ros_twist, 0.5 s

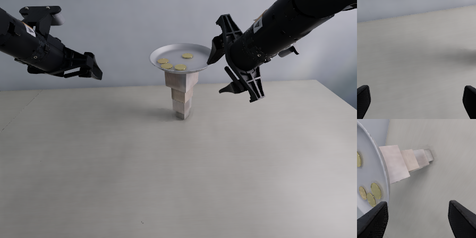R 347 -107 260, 56 31 -76, -67 -36 -64, 63. L 393 235 248, 64 -10 -76, -17 -99 0, 99. Camera 16 -16 443, 72 1 -69, -1 -100 -2

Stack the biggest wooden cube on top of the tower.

right_twist: {linear: {x: -0.028, y: -0.015, z: 0.002}, angular: {x: 0.00, y: 0.00, z: 0.00}}
right_gripper: {position: 0.070}
left_twist: {linear: {x: 0.000, y: 0.000, z: 0.000}, angular: {x: 0.00, y: 0.00, z: 0.00}}
left_gripper: {position: 0.100}
